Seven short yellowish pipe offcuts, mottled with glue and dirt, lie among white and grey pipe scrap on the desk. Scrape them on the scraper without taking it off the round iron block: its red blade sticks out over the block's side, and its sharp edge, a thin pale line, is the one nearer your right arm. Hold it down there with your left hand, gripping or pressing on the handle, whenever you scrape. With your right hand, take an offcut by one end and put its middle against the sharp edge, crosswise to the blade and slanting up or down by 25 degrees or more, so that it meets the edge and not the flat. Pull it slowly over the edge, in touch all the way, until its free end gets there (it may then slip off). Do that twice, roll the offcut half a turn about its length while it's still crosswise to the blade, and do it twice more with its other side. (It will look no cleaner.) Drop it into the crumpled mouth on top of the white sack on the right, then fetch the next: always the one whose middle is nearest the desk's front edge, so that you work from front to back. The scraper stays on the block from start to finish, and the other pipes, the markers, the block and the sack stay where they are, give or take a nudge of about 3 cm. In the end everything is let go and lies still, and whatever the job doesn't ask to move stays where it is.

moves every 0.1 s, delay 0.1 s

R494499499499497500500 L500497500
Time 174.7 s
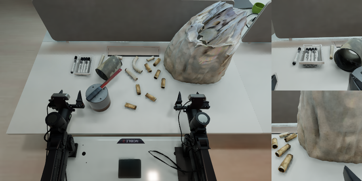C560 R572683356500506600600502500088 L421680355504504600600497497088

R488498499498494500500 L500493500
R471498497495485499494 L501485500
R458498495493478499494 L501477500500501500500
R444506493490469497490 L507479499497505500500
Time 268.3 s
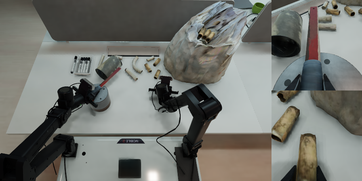C560 R546715390511550586599499487023 L452688363555542572579503438026

R475468495497496497490 L503511492494502500490
R460470491493490492490 L503511492494502499490
R452475488489485488490 L503511492494502499490
R446482485485477483490 L503511492495503499490
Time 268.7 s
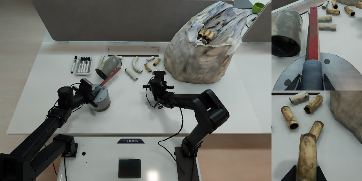C560 R531704388503555583600493500023 L452688363555543572579503438026

R445485484484471480490 L503511492495502499490
R443489484483467478490 L503511493494502500490
R443493483483464476490 L503511493494502500490
R443494483485463477490 L503511492494502500490
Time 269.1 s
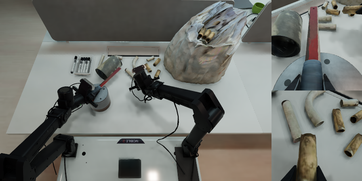C560 R507697384487571569587474543023 L452688363555543572579503438026

R444494483486462477490 L503511492495502500490
R450494486489465480490 L503511492495502500490
R457495488490468482490 L503511492495502499490
R468495494493477486490 L503511493494502499490
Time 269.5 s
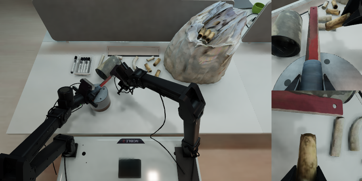C560 R485694380478583550551466579023 L452688363555542572579503438026

R477495498495484490490 L503511493494502499490
R487495500497492494490 L503511492494502500490
R493496500498496496490 L503511492495502500490
R498498498 L503511492494502500490
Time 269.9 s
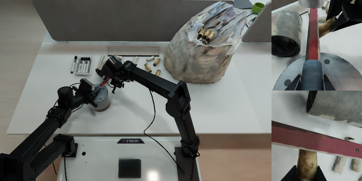C560 R477692381478587544537466586023 L452688363555542572579503438026

R501499497 L503511493494502499490
R502499497 L503511492494502499490
R501499498 L503511492495502499490
R501499498 L503511492495502500490
